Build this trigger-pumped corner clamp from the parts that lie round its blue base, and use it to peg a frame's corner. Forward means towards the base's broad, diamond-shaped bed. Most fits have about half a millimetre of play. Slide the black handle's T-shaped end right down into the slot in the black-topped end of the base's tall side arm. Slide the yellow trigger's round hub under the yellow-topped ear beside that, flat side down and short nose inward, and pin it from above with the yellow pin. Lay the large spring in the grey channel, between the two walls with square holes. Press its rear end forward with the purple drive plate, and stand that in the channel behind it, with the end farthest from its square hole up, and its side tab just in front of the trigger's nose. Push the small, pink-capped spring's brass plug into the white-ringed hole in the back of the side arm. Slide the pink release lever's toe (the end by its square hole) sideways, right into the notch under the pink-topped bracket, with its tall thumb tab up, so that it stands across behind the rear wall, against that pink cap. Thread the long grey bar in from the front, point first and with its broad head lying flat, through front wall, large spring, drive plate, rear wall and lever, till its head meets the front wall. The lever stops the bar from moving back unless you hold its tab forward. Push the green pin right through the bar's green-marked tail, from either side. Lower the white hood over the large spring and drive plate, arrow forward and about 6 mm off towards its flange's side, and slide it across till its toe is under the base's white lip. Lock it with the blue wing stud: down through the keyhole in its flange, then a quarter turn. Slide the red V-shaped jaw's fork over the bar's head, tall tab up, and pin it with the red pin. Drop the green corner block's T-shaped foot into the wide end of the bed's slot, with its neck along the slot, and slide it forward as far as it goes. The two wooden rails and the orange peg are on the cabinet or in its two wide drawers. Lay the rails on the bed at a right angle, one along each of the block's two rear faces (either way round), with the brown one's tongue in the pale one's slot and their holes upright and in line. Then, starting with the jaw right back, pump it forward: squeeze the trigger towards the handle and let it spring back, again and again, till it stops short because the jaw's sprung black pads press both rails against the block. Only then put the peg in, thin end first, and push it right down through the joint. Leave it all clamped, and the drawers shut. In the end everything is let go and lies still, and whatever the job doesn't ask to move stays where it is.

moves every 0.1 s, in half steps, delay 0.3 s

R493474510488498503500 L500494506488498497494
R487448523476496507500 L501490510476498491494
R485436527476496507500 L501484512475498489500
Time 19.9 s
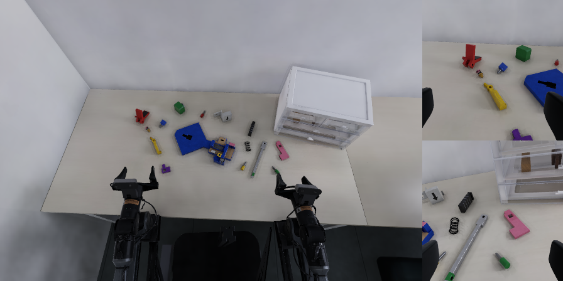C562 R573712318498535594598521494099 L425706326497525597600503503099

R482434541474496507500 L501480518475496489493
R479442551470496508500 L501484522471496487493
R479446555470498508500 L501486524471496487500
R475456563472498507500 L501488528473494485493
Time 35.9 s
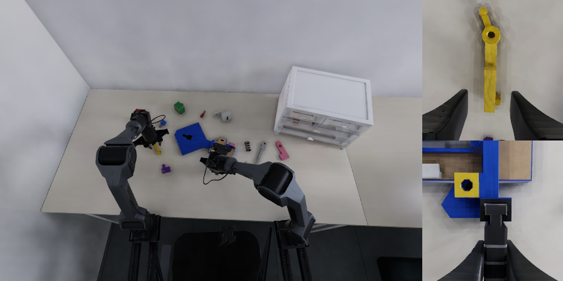C562 R504747339510597524592500461016 L428742366500600500591500542037

R500512500
R500512500
R500508500
R500504502
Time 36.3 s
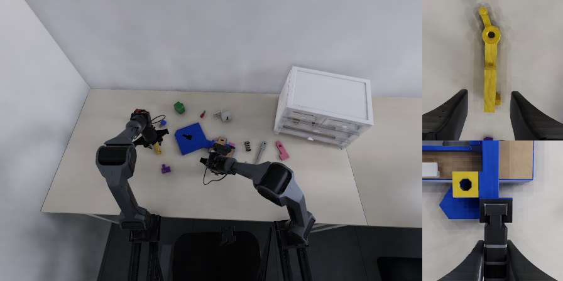C562 R504747339510597524592500461016 L428742366500600500591500542037

R500502500
R500502500
R500502500500498500514
R500502500500498500509
R502502500500498500505
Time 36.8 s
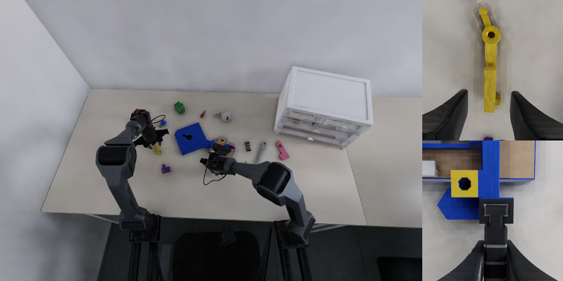C562 R504749339510597524592500461016 L428742366500600500591500542037

hold
hold
hold
hold
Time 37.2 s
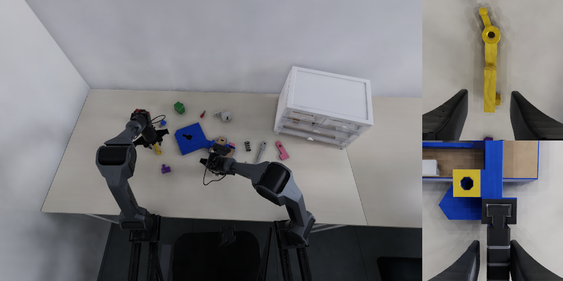C562 R504749339510597524592500461025 L428742366500600500591500542037

hold
hold
hold
hold
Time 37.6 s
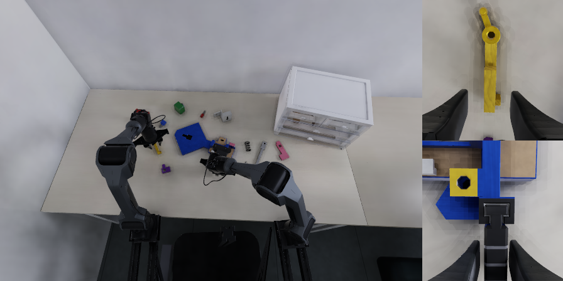C562 R504749338510597524592500461025 L428742366500600500591500542037

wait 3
L498516502
L498530504500498500500
L496532504
L496532502
L498528500
L498526498
L498520496
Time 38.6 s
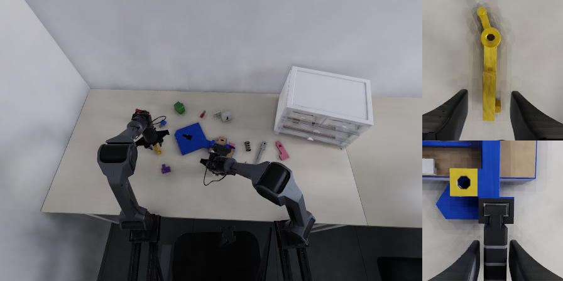C562 R505749338510597524592500462025 L428745367500600499591500542037

L498520496
L498520496
L498522496
L498522496
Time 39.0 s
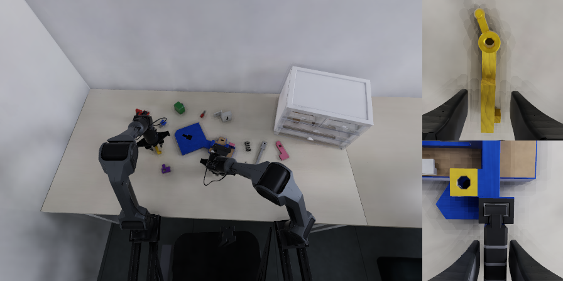C562 R505749338510597524592500462025 L428749367500600499591500542037

L498516494
L498510494
L498508496
L498506496
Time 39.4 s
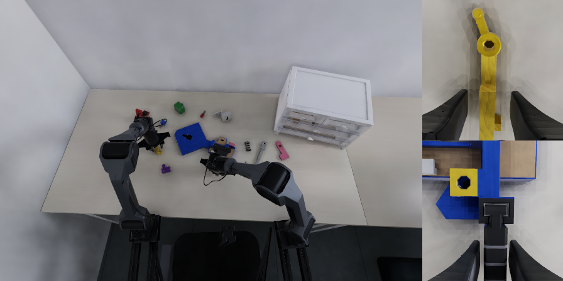C562 R505749338510597524592500462025 L428751367500600499591500542037

L498506496
L498504496
L498502498
L500502498
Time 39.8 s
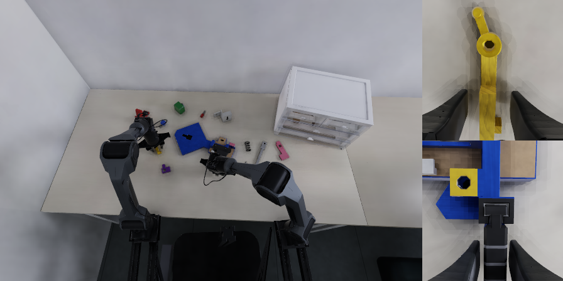C562 R505749338510597524592500462025 L428752367500600499591500542037

L500500500502500500463
L500500500502500500463
L500500500500500500479
L500498500500500500489
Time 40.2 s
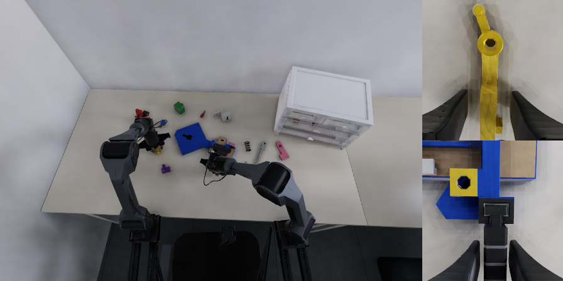C562 R505749338510597524592500462025 L428752367500600499591500542037

L500498500500500500489
L500498500500500500489
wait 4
R498478496 L502476500
R495454490 L504454500
R503430490502500504500 L524452501502508500490
R512416491502500508500 L544456504502516500490
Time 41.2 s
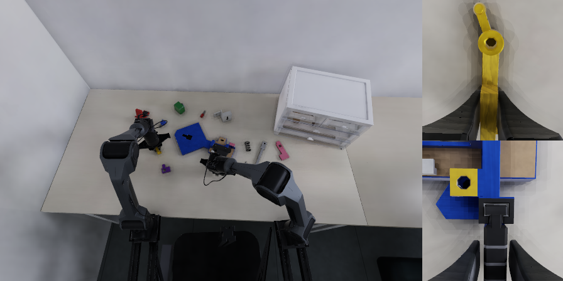C562 R504749338510597524592500462025 L428752367500600499591500542012

R514430493502500508500 L546468506502518500490
R538450498498496502500 L558478501502522500490
R564464507496492498500 L564484499502526500490
R583468512494488496500 L574488496502532500490
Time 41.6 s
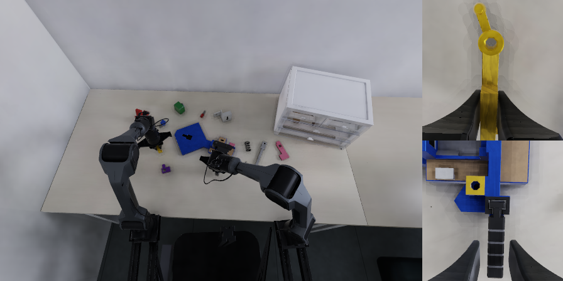C562 R504738338505596527593505464025 L431747366500600499592500539012

R563476509494490496500 L558490499502526500490
R562476505496490498500 L558488497504526500490
R568474501496488498500 L562488493504526500490
R580472500496484498500 L572490488504530498490
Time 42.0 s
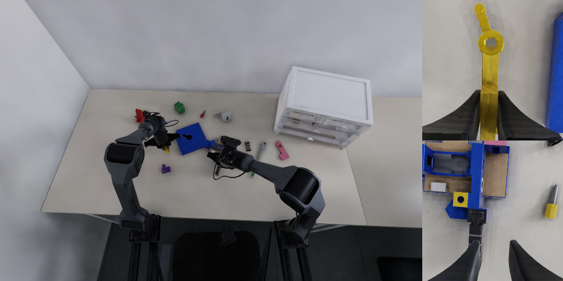C562 R513730340503596527595506469025 L441746365500600499596500527012

R560478501496488500500 L556490491502526500490
R560480495498486500500 L556492489502526500490
R566478491498486500500 L561490485502528500490
R577476488498482500500 L571490480502532500490
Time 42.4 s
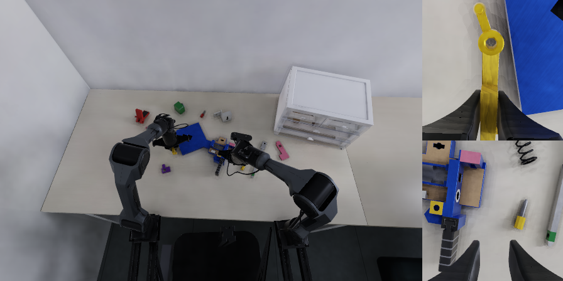C562 R523726340502596526597505476025 L450746363500600499599500515012

R558482491498486500500 L555490485502526500490
R559484483500486500500 L553490485502526500490
R565484477502484500500 L559490481502528500490
R577480474504480500500 L567490475502532500490
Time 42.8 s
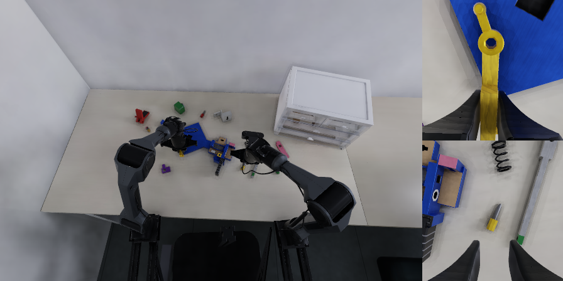C562 R534721340500597526599504484025 L459746360500600499600500501012

R555486481502484500500 L553492479502524500490
R551488477504482500500 L551492477502526500490
R557488469508480500500 L553492473502530500490
R566488463510478497500 L559490469502534498490
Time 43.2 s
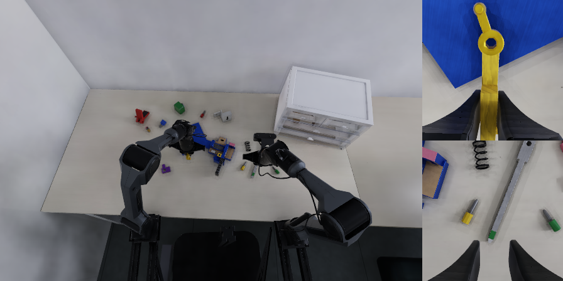C562 R547718336497596527600504495025 L469745356500600499599500486012

R562492461512476497500 L557490469502536500490
R554494461514476495500 L547488474502534500490
R546496466514478495500 L539488480502532500490
R529496479510484497500 L529488488502524498490
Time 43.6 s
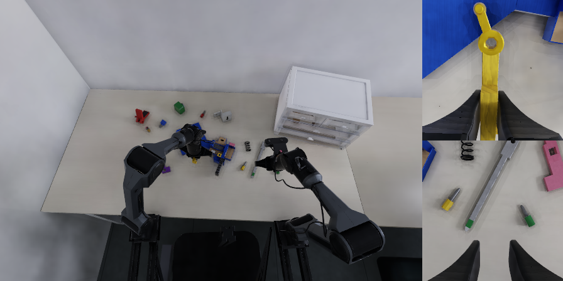C562 R556716331496595530600503505025 L476745351500600499596500474012

R512498491506490500500 L528488493504532498490
R502498500 L528486493504540500490
R498498504 L524484497504548500490
R496498506 L518482503504552500490
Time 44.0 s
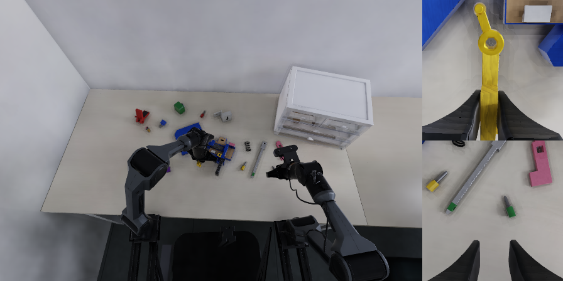C562 R565715324495593536598498519025 L483745347500600498590500457012

R496498504 L510482507502552500490
R496498506 L508482508502552500490
R496498506 L508484508502552500490
R498498504 L506484508502552500490
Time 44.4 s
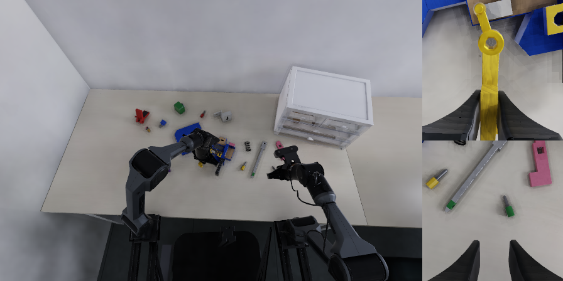C562 R566715324494593536598498521025 L485744346500600499580499440012

L506494506502540500490
L506502506502530500490
L504508506502520500490
L504514506502518500490
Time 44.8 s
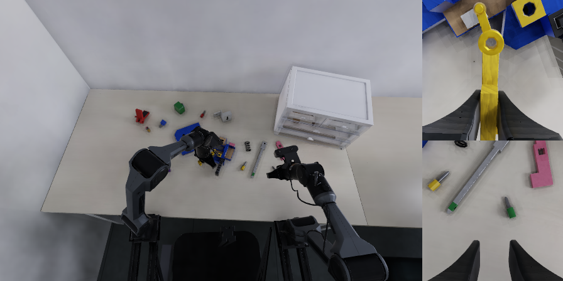C562 R565715324493593536598499520025 L486742347500600499561499420012

L504514504502514500490
L504510504502508500490
L502506502
L502504500
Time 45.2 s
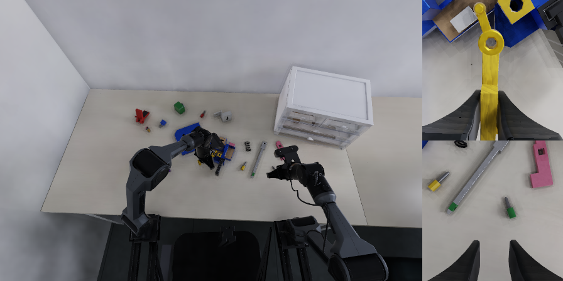C562 R565715324493593536598499520025 L486743347500600499549499413012

L502504500
L502504500
hold
hold
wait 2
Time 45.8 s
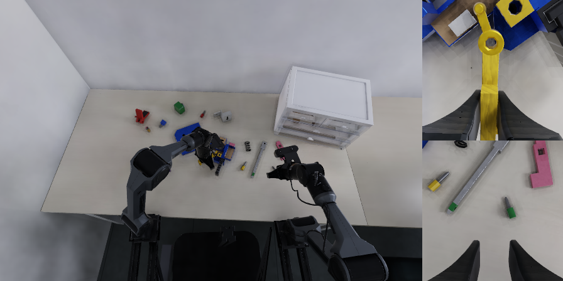C562 R565715324493593536598499520025 L486744347500600499548499412012

hold
L502506500500502500490
L504512500502504502490
L504512500
L506508500
L510504499
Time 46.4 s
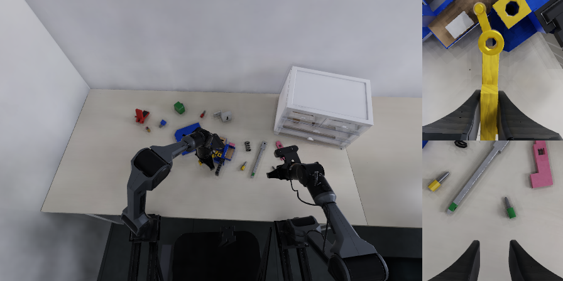C562 R565715324493593536598499520025 L487744347500600499547499412012

L514502501
L518498503
L520498503
L520498501
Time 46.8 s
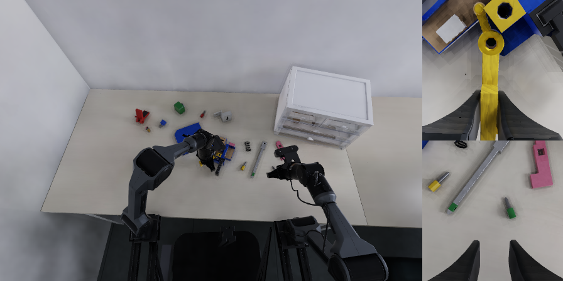C562 R565715324493593537598499520025 L488746347499600500545500411012

L514498501
L514498501
L516498501
L512498501
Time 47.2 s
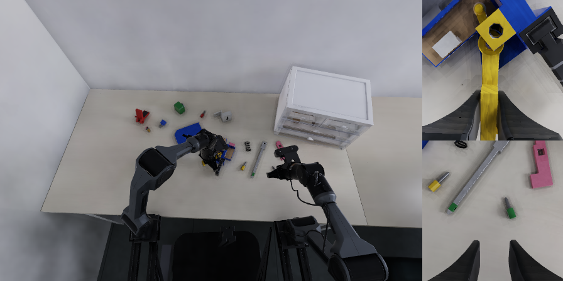C562 R565715324493593537598499520025 L491746347500600501544500410012

L506498500
hold
hold
hold
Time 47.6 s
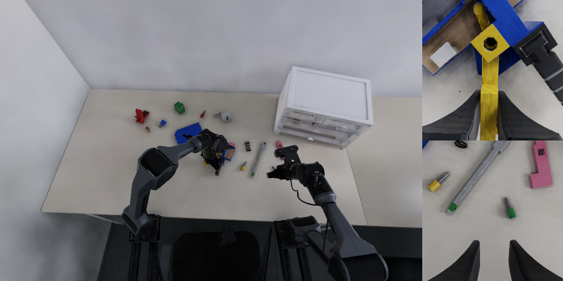C562 R565715324493593537598499520025 L493746347500600501544501410012

L502500500500498500514
L500502498500502500500
L500502500500502500506
hold
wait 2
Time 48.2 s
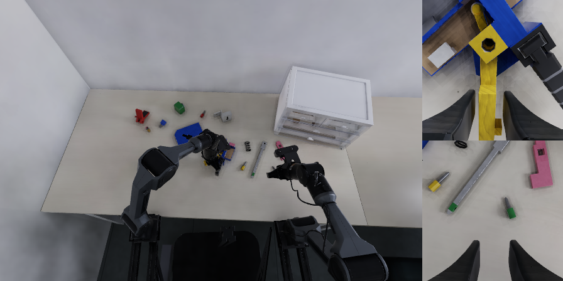C562 R565715324493593537598499520025 L493746347500600501545501411024

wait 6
R496504504500488494500 L496476500
R492510508497474486500 L496454498
R489510513497464482500 L478434503504490498500
R489512513497460478500 L461424512508482494500
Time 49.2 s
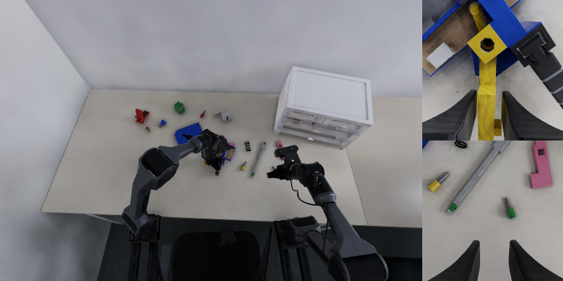C562 R565715324493593537598499520025 L493747347500600500544501410021

R493508510497468484500 L463442512506484494500
R492508508497472484500 L448454509506478494500
R490508508499472486500 L436458503506474494500
R490510508499472484500 L428454504506470494500
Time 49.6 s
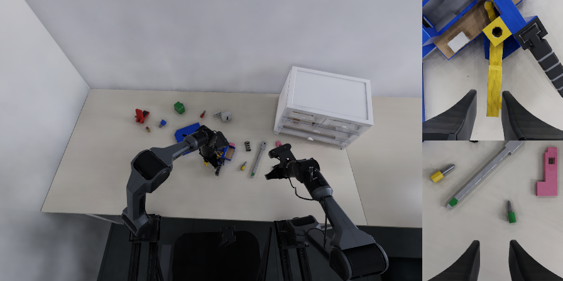C562 R564716326494594534593493535025 L491739347501600502546501411021

R490510508499470484500 L426452502508468492500
R491508510499468484500 L426454500510466492500
R490508508499470484500 L430460498510468492500
R490510508497468484500 L430462494511468489500
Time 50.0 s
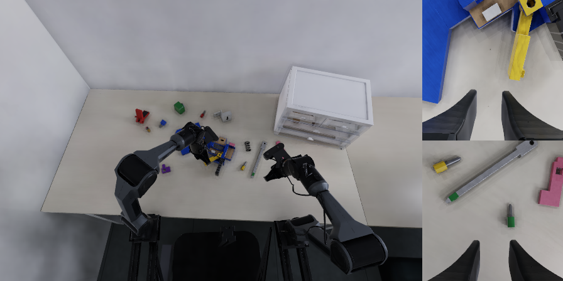C562 R562718327497595531585487551025 L480730349504600506558503419021

R489510511497466484500 L427462492511466489500
R488508509497470484500 L435466491511470489500
R488510509499468484504 L435468485511468489500
R486510509499466484500 L431470479511466489500
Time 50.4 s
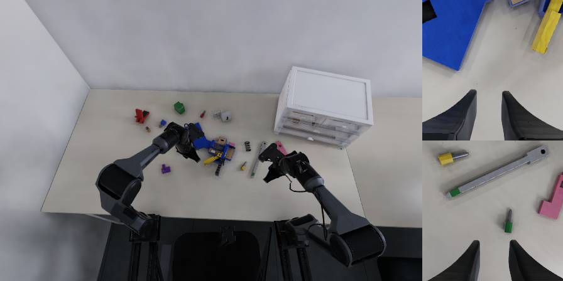C562 R561719328499596529576482563025 L469724348506599511570504428021

R488510509499470486500 L443476481509468490500
R486510509499468484500 L441480477511466489500
R484512509497466484500 L438480471513464487500
R488510509499470486500 L449484475511470489500
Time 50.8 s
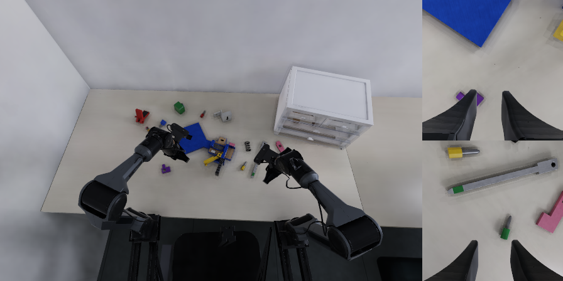C562 R558721330501596527560477577028 L456719345507598518582505443021

R486510509499468486500 L448488471511468489500
R484512509499464484500 L444490465513464487500
R486508507499472486500 L457492472511470489500
R484510507497468484500 L456496468513466489500
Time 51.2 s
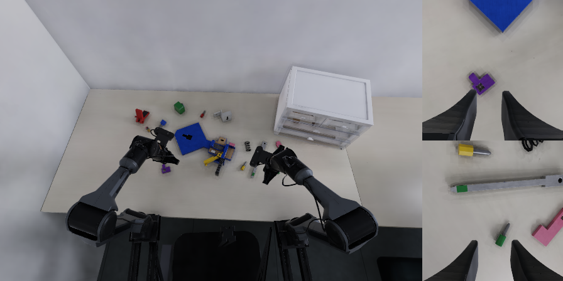C562 R556723331503596526547475585028 L447716341508597525590504456021

R482512509497464484500 L450498460515462489500
R478516509497458480500 L462500470512470491500
R478516507497454480500 L483500487508482494500
R476516507497454480505 L498498500506492496500
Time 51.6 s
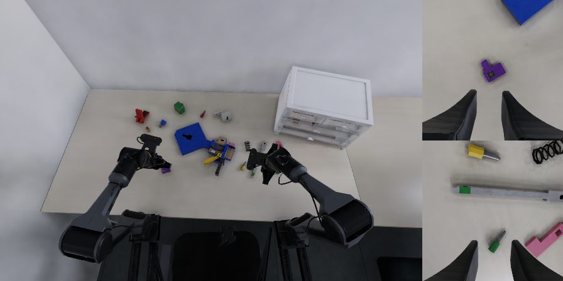C562 R554725333506596526530473592028 L439715335507595531595503470021

R474516507497454480500 L502498504504496496500
R474518507497454480500 L502498502504496496500
R474518507497454480500
R474518507497454480500
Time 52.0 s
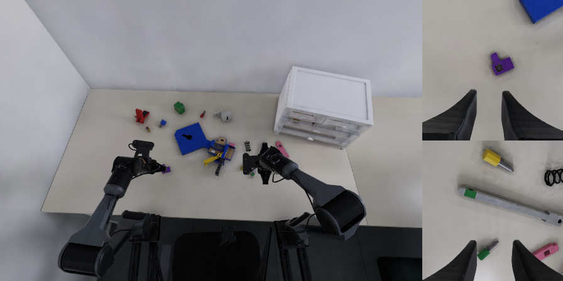C562 R550727334509596525505474597030 L434715331505593536598502482021

R472518505499454480500
R472518505499454480500
R472518505497454480500
R470518504497454480500
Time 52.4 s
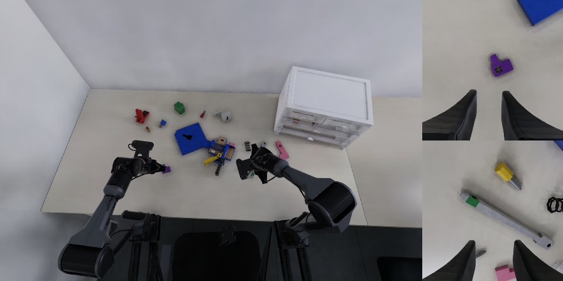C562 R545731335513596525475478594032 L434715331506593537599501483021

R470518502497454480500
R470520502497452480500
R470520502497452480500
R472518499497456482500
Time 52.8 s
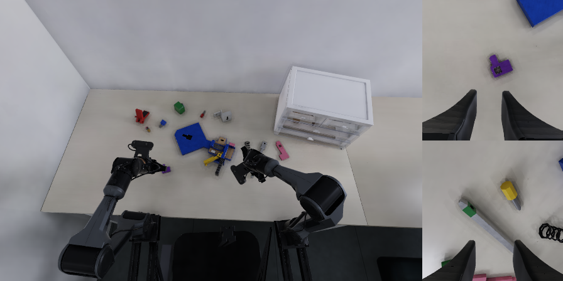C562 R541734336515595527453483587032 L434715331506592538599500484021

R476516499499462484500
R480514499499468486500
R488508499499480490500
R490506499500482492505
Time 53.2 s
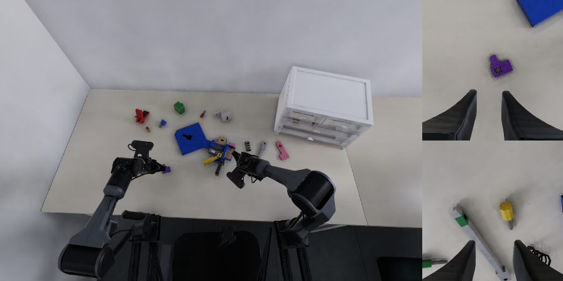C562 R536738337518594528431491572032 L434715331506592538599500484021

R490506499500482492505
R488508499499478490500
R486508499499478490500
R488508499500480492500
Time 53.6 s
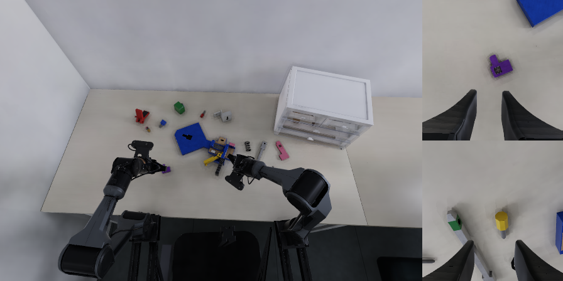C562 R533739337518594530422495563035 L434715331506592538599500484021

R494504498500488494500
R498502498500492496500
hold
hold
